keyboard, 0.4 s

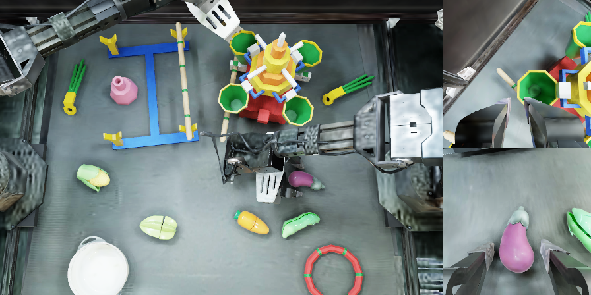R 177 888 163, 65 75 -11, -17 1 -98, 53. L 16 745 464, 43 88 19, 58 -11 -81, 13. Camera 908, 0 97 26, 100 0 0

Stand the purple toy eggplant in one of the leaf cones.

L> x1
